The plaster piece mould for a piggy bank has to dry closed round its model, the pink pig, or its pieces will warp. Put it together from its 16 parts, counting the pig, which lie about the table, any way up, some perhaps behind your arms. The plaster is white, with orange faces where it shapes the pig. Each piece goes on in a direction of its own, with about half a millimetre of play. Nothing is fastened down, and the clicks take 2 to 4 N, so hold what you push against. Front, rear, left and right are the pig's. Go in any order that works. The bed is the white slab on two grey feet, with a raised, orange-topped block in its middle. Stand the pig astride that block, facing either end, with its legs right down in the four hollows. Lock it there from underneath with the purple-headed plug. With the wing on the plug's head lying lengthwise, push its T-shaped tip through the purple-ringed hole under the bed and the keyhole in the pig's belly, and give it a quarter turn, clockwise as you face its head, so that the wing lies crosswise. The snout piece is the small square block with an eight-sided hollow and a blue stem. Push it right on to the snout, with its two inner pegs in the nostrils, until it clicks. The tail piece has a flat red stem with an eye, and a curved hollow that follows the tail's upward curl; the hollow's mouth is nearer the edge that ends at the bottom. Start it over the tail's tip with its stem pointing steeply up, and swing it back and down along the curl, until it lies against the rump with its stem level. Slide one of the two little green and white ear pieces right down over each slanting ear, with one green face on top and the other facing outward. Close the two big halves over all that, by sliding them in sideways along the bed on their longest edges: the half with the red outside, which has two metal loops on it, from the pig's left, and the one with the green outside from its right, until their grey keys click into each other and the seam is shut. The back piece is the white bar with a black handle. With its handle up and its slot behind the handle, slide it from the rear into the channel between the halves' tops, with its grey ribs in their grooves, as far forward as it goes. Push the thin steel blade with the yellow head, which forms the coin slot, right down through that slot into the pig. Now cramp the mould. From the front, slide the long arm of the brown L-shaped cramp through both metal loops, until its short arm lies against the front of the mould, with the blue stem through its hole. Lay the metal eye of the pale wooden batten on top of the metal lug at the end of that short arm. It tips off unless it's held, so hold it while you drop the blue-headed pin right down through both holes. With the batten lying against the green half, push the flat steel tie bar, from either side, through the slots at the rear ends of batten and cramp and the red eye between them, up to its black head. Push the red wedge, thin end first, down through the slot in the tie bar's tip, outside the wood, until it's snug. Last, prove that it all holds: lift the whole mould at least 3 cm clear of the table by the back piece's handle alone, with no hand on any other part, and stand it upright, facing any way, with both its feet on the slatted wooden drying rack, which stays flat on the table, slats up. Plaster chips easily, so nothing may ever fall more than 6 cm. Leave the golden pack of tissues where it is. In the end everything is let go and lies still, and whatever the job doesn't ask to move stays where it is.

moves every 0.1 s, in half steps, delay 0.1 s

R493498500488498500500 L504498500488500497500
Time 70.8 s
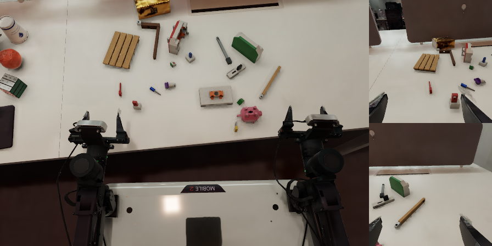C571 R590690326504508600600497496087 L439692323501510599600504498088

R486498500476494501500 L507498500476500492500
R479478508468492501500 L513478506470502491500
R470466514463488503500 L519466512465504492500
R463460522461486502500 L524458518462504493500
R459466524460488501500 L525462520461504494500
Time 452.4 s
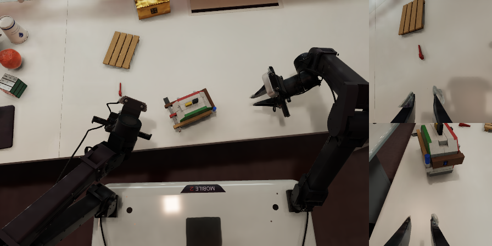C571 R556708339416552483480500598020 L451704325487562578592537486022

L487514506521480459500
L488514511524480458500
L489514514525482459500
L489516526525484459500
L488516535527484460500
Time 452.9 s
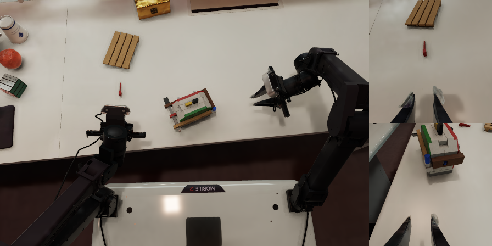C571 R556708339416552483480500598021 L445711326489554583599510507022

L492518554521490473500
L497518569517498485500
L499514573515502491500
L503502556514504492500
L503496549514504497500
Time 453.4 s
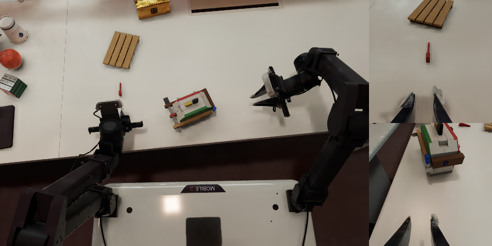C571 R556708339416552483480500598021 L443720337490552585599500512022

L502498546511504497500
L500502542510504499500
L501498536510504499500
L503494530510504499500
L503494525508504498500
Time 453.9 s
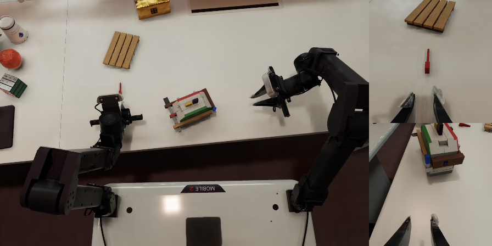C571 R556708339416552483480500598021 L442724344490551586599500512022

L502494523508504498500
L502494523508504498500
L502494523508504498500
L502494523507504500500
L504492517507502500500
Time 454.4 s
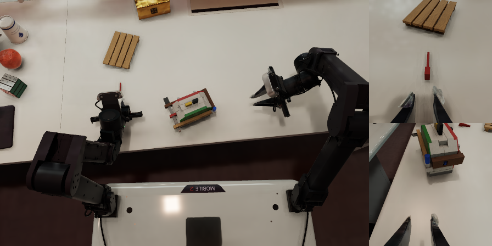C571 R556708339416552483480500598021 L441726347491550586599499511022

L504488512507502500500
L504486509507502500500
L502486508506502499500
L503488507506502499500
L505488508506502499500
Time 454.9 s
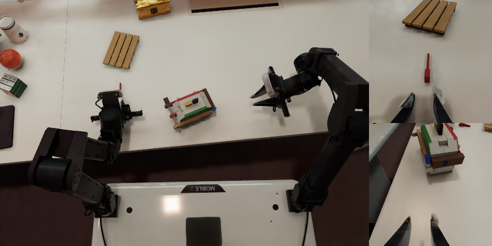C571 R556708339416552483480500598021 L441725347491550586599499511022

L504490505
L502494504
L503496502
hold
hold
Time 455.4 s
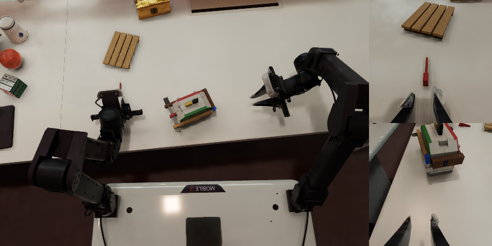C571 R556708339416552483480500598021 L442724349491548587599499510022

hold
L498506515502502501500
L497512527
L496512528
L498506518
L499506513
L499510513
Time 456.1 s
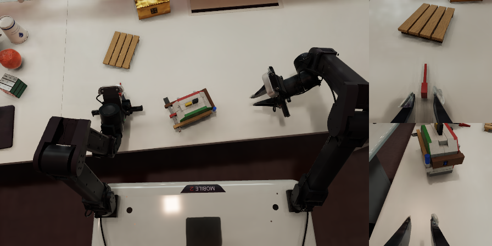C571 R556708339416552483480500598021 L441726353492547588600499509022

L499510513
L497510512
L497510512
L497510512
L499506509
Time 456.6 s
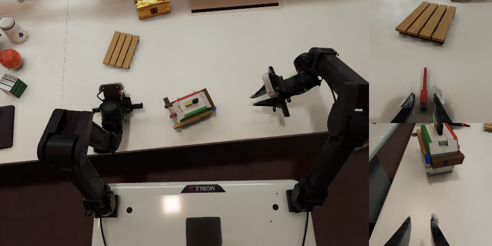C571 R556708339416552483480500598021 L441728357492547588600499509022

L500504504
hold
hold
hold
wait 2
L500500500499500502477
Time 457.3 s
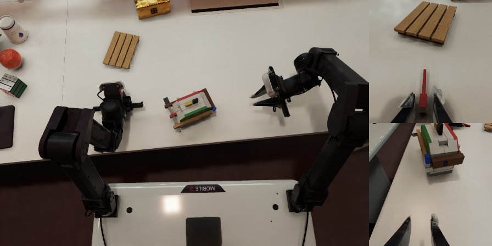C571 R556708339416552483480500598021 L441729357492547588600499509022

L500500500499500502477
L499502497500500500489
L499502497498500499493
L501500498500500500493
L500502500498500499493
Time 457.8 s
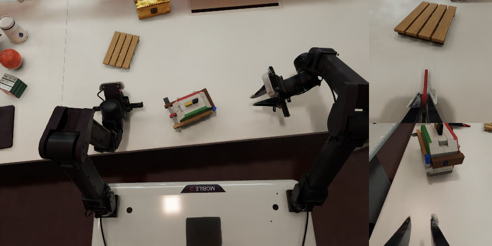C571 R556708339416552483480500598021 L441729357492547588600499509007

L498500499
hold
hold
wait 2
R479502499503500507500 L500504488489500498493
R460502496505502515500 L502506478479500499493
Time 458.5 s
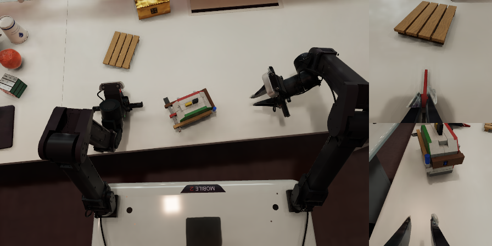C571 R556708338416552483480499598021 L441729357493549587600499509007

R442502483502498520500 L521488497476502492493
R439502474499498521500 L540472518478504486493
R447504472497496517500 L543468525483504485493
R448502465496496518500 L549478519480504483493
R447500457494494520500 L555484518474504481493
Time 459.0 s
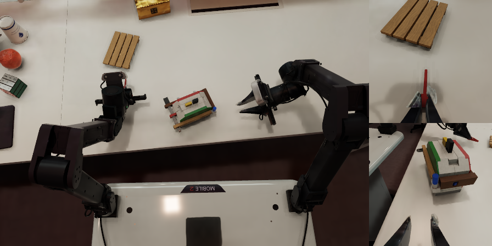C571 R543710331410539480477498597021 L448723360499562578599492508007

R455500462494496517500 L550484515477504483493
R475496484498498511500 L555484506475502484493
R493496500 L564482503468502483493
R498496503 L547486501478502486493
R498496503 L545488488474500489493
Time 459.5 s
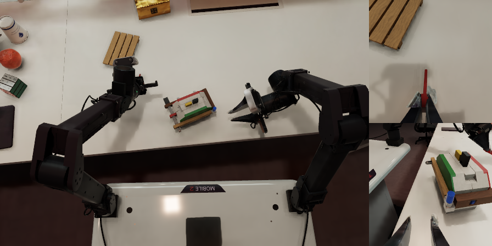C571 R537710326408533476475499597021 L462717363511574566598480506007

R499496502 L556484483468500487493
L546482491478500491493
L543482480473498490493
L547478470466496490493
L543478477475498491493
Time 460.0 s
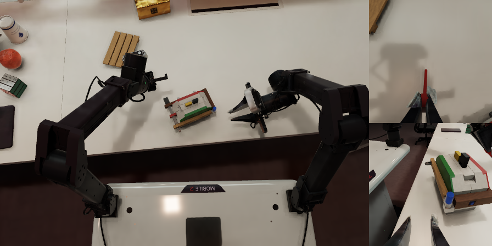C571 R537710326408532477475499597021 L472712360516586549596475512007

L540480466474498493493
L543474458467496496493
L537472467474498496493
L533474459472496496493
L532470449468494499493
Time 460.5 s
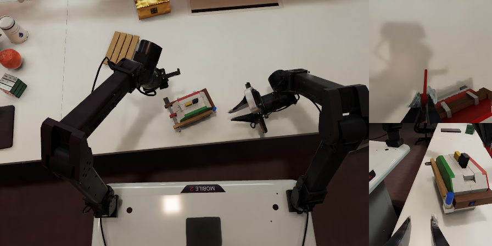C571 R537710326408532477475499597021 L481706353520593531595474519007

L531470454472494499493
L530468448472496499493
L523464444469494500493
L521462447471494501493
L524462442472494504493
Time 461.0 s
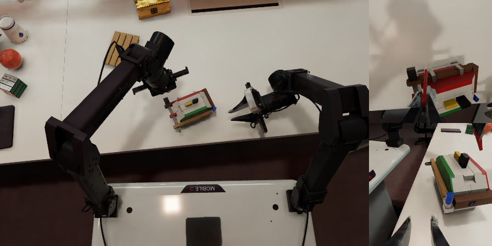C571 R537710326408532477475499597021 L489696342520597512593477527007

L523462437471492505493
L519466443475492503493
L518482441474492505493
L524496435471492505493
L521522433470494507493
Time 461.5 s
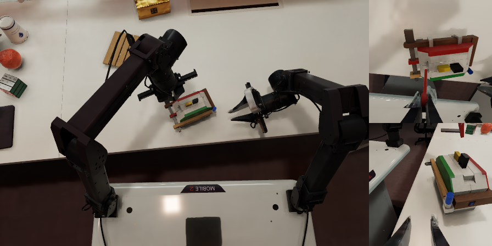C571 R537710327408532477475499597021 L494690329517598494592486536007

L512538444474494507493
L504544455479494511493
L506532468486496508493
L504528479491498504493
L500526486493498503493
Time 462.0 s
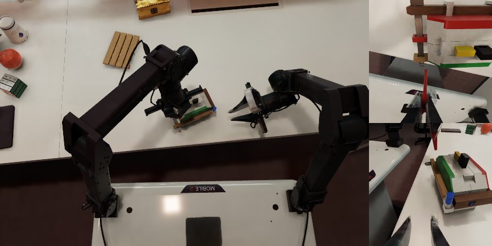C571 R537710327408532477475499597021 L496698320513597480592496540007

L499524487493498503493
L499518490
L501516491
L501516491496500502493
L501514491
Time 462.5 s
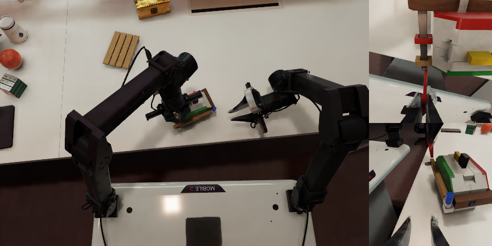C571 R537710327408532477475499597021 L496702318511597478591498540007

L499514490493500503493
L499512490493500503493
L500506493
L499502494
L499502494
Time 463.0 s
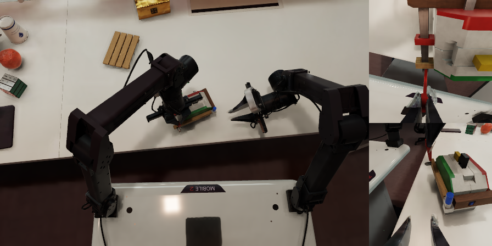C571 R537710327408532477475499597021 L496705318511597476591500540007

L500500496
L500500496
hold
hold
hold
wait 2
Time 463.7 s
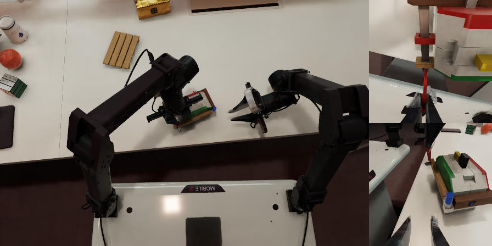C571 R537710327408532477475499597021 L496704317510596476591500540007

L499502497
L499502497501498498493
L498506499
L499504502
L501504503
L501506503
L499508502
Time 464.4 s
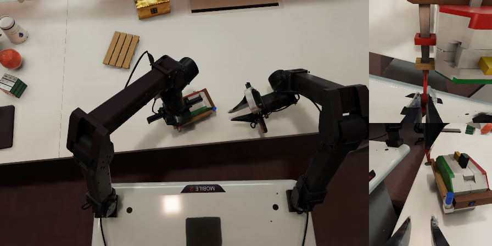C571 R537710327408532477475499597021 L496706317511596476591500541007

L497510501
L497506501
hold
hold
hold
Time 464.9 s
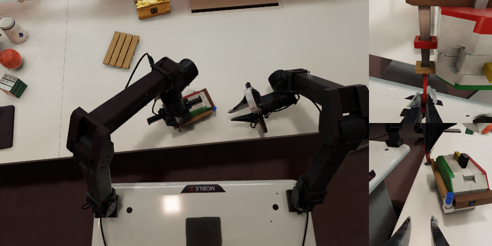C571 R537710327408532477475499597021 L496708317511596476591500541007

hold
hold
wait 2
L501508503
L500516507502500501493
L499522506
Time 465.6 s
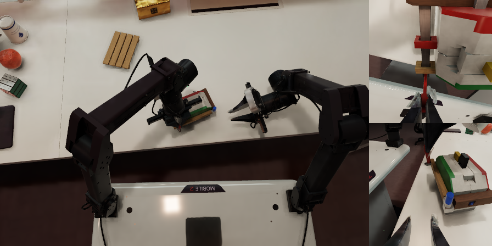C571 R537710327408532477475499597021 L496708317511596476591499541007

L500524504
L498524503
L498522503
L497516501
L497512501
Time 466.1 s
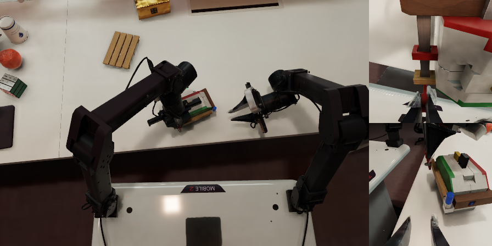C571 R537710327408532477475499597021 L496712317511597477591499542007

L497512501
L497512501
L497512501
L497512501
L497510501
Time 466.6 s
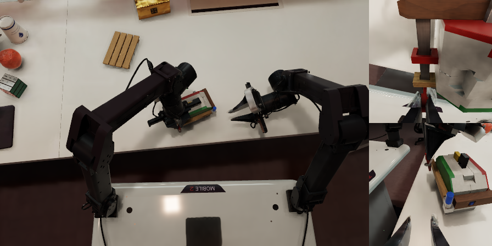C571 R537710327408532477475499597021 L496713317512597477591499542007

L497506501
L497500501
hold
hold
hold
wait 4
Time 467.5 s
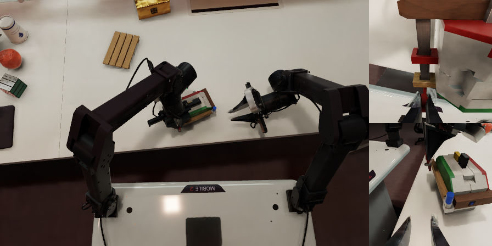C571 R537710327408532477475499597021 L496713317511597477591500541008

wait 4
L497502501501500503514
L497502501501500503513
L500502500500500500510
L505498496
L505498496
L504498498
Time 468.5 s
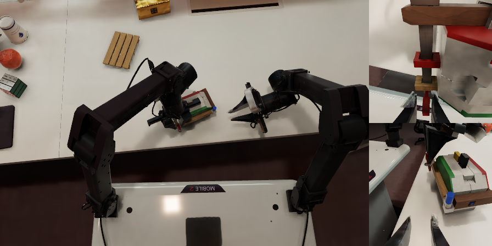C571 R537710327408532477475499597021 L495713318510597477591501541019

L501486498
L498474499
L497454508
L496442514
L495460508
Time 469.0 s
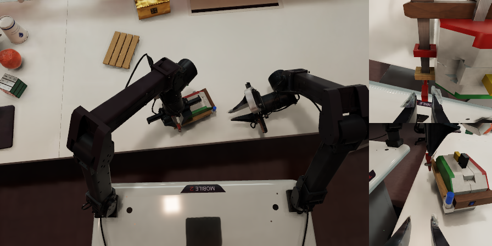C571 R537710327408532477475499597021 L496706319511597478591499541019

L495488497
L496500495
hold
hold
L507500504505510492505
L511500512510520485505
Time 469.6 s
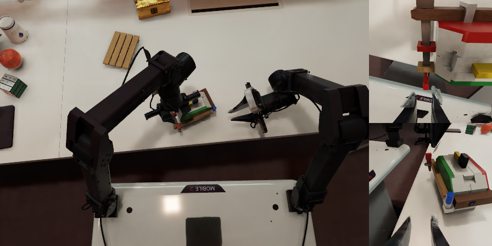C571 R537710327408532477475499597021 L495705319511597477592499540020

L514498518515528479500
L512494519519530477500
L510494518522532476500
L512492519524534477500
L513490520525534478500
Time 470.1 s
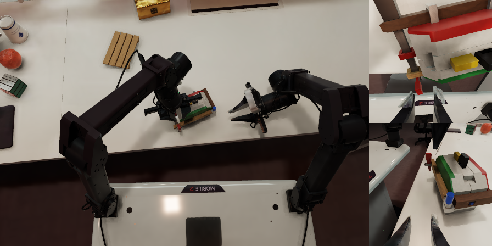C571 R537710327408532477475499597021 L497704322522596486597480516023

L512490519525534478500
L512490519527534479500
L512488519527534479500
L512486519528534482500
L511486521529532483500
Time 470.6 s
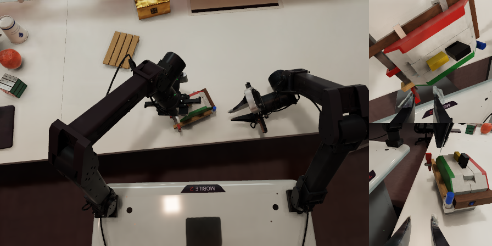C571 R537710327408532477475499597021 L499703326534594496593466486023

L511486521531532484500
L512484519532532482500
L510482518531534484500
L510480518533534485500
L510480518535532486500
